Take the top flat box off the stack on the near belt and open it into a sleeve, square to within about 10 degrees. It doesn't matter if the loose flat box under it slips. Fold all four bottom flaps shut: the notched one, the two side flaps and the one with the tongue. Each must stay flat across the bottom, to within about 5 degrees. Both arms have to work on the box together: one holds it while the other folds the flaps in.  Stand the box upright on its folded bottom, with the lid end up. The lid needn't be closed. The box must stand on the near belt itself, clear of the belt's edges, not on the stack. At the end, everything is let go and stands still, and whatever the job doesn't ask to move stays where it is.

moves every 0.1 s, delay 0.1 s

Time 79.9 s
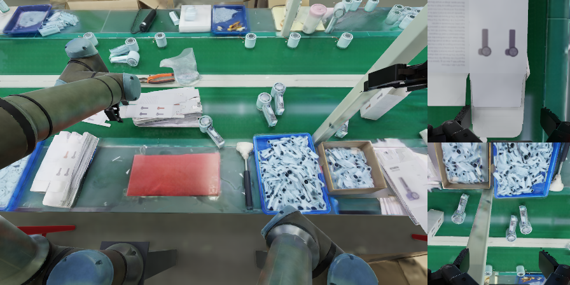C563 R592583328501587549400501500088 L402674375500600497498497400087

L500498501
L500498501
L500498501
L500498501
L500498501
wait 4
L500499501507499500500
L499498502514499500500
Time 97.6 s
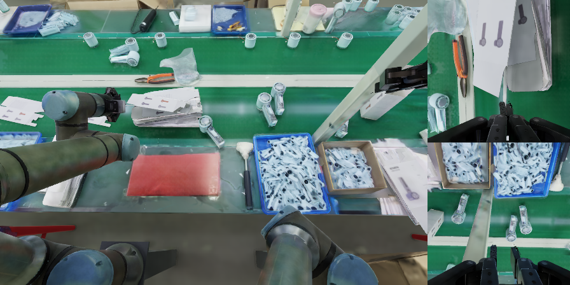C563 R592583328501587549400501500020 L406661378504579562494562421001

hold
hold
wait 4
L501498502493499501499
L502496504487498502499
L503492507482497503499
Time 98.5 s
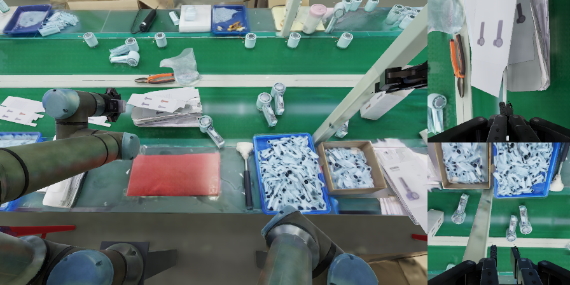C563 R592583328501587549400501500020 L406661378503582557494558418001

L503494507482497503499
L502495505488498502499
L501497505490499502499
L501499504489499502499
L502497506488498502499
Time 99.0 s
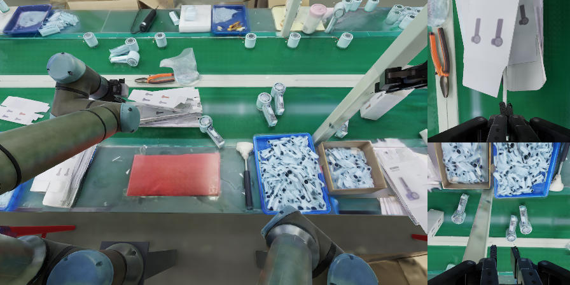C563 R592583328501587549400501500020 L406660380498593538496537407001

L502498504489498502499
L501499504490498501499
L501499505490499501499
L501499504492499501499
L501499503492499501499
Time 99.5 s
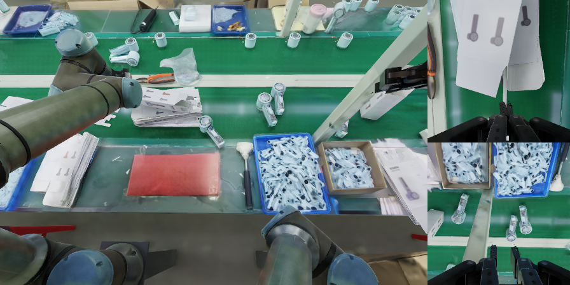C563 R592583328501587549400501500020 L407659382495598521497521402001

L501500503493499501499
L501500504493499501499
L501500503494499501499
L500499503494499501499
L501499502495499501499
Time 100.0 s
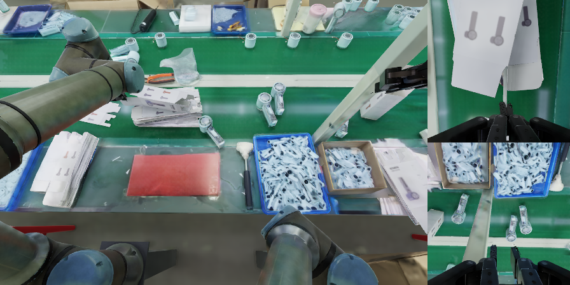C563 R592583328501587549400501500020 L407659384494599510499510401001

L501499502496500500499
L501500501496499500499
L501500502496500500499
L500500502495499501499
L500500503495499501499
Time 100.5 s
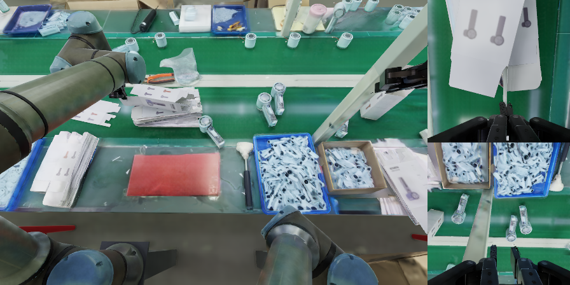C563 R592583328501587549400501500020 L407659384493600503499503400001

L500500503495499501499
L500500503495499500499
L500500502495499500499
L500500502496500500499
hold
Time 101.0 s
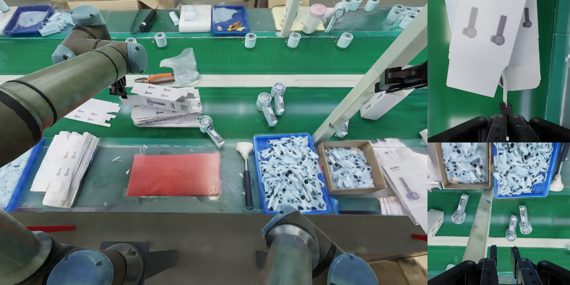C563 R592583328501587549400501500020 L407659385492600495501495400001

hold
hold
hold
L500500500500500500529
L500500500500500500529
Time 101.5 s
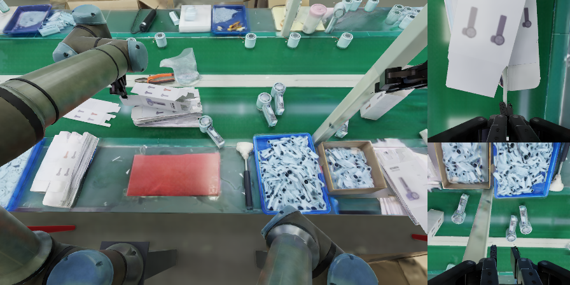C563 R592583328501587549400501500020 L407659386492600494500494400001

L500500500500500500528
L500500500500500500516
hold
hold
hold
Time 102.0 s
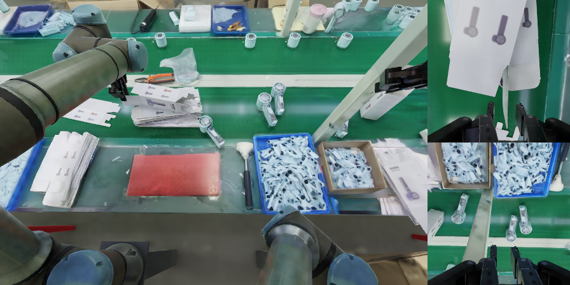C563 R592583328501587549400501500020 L407659386492600494500494400030

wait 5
L500477500500500500540
L500455500500500500540
L501459501500500500540
L500482500500500500540
L500499500500500500533
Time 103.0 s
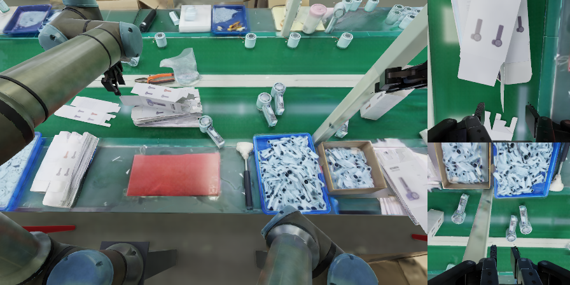C563 R592583328501587549400501500020 L407648386492599493500493400061

L500499500501500500520
L500499500501500500508
hold
hold
hold
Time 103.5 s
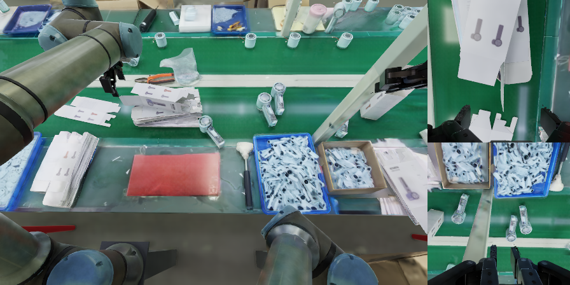C563 R592583328501587549400501500020 L407648386492600494500494400088

L505501500499500498500
L516507500498502492500
L531514501497505484500
L544518502496508476500
L552516503496509471500
L555510506498509468500
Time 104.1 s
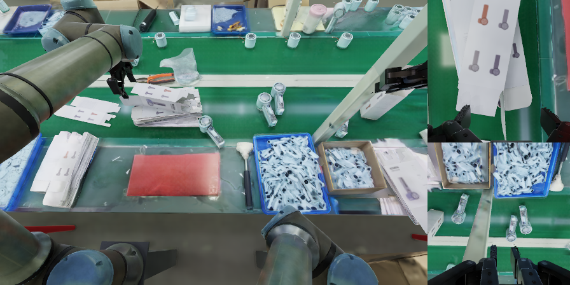C563 R592583328501587549400501500020 L419652386513599490492491401088

L552505507500509468500
L545499509502508471500
L535496508502506477500
L521496506502503485500
L509499503500501494500
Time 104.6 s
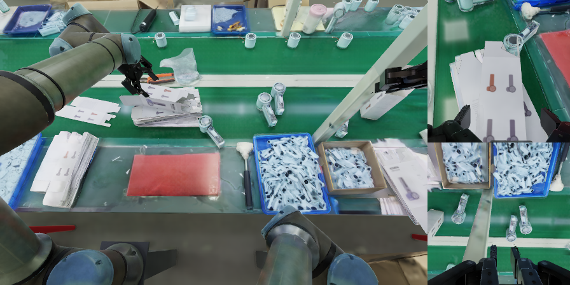C563 R592583328501587549400501500020 L440652389553584487477499403088

L501501501
L500503500
L500502499
L500502500
hold
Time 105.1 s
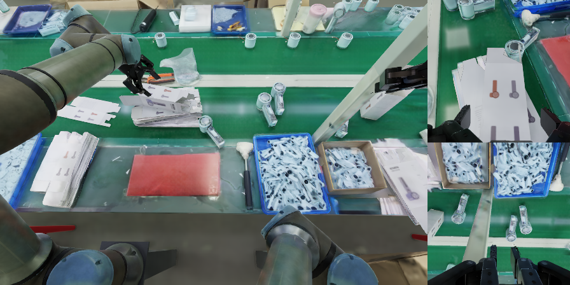C563 R592583328501587549400501500020 L441652390555582486477500403088

hold
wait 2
L500511500
L500532501
L499541501
L499527500
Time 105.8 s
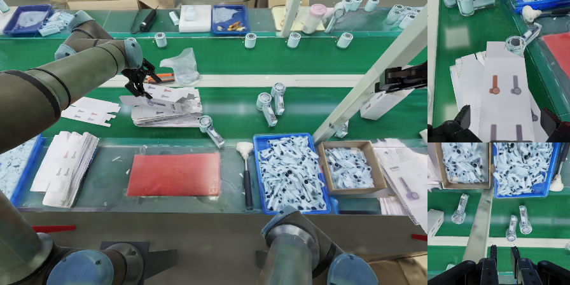C563 R592583328501587549400501500020 L441658390555582486477499403088

L500508500
L500500499
hold
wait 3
L500499500501501499460
L500499500501501499460
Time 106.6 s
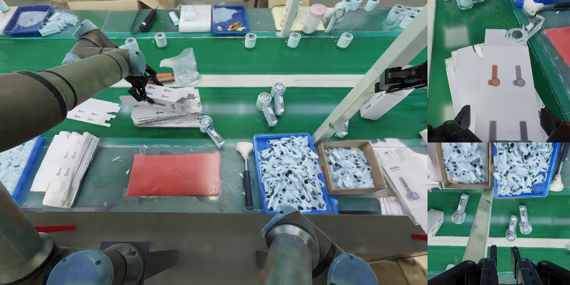C563 R592583328501587549400501500020 L441663390555582486477499403087

L500500500500500500460
L499500500500500500460
L499501500500500500460
L500500500500501500460
L500500500500500500460
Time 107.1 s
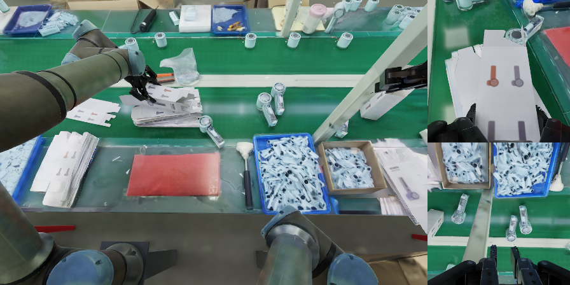C563 R592583328501587549400501500020 L441663390556582486476500403069

hold
hold
hold
hold
L500485500
L500470500
